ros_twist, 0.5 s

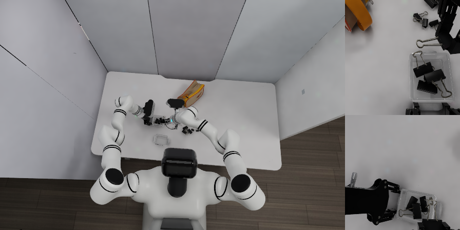R 363 78 76, 12 40 -91, 14 -91 -38, 31. L 393 174 17, 0 -33 -94, -100 8 -2, 39. Camera 15 12 1276, 32 2 -95, 4 -100 0

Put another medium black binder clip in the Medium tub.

right_twist: {linear: {x: 0.003, y: 0.044, z: -0.006}, angular: {x: 0.09, y: -0.01, z: -0.04}}
right_gripper: {position: 0.000}
left_twist: {linear: {x: 0.000, y: 0.000, z: 0.000}, angular: {x: 0.00, y: 0.00, z: 0.00}}
left_gripper: {position: 0.000}
